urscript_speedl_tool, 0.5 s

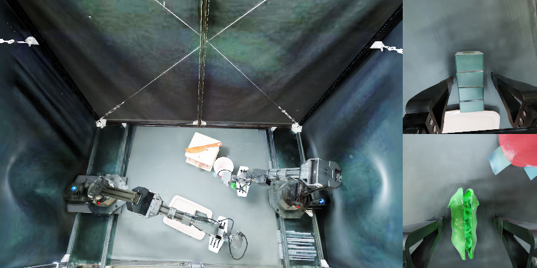R 238 1211 280, -8 100 2, 17 -1 99, 63. L 123 1212 33, 22 97 -10, -36 -2 -93, 62. Camera 1227, 3 90 44, 100 -3 0

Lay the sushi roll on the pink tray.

speedl(in_tool([-0.001, 0.000, 0.000, 0.00, 0.00, 0.00]), a=5) # right
rq_move(0) # right
speedl(in_tool([0.001, -0.001, 0.000, 0.01, 0.00, 0.00]), a=5) # left
rq_move(160) # left
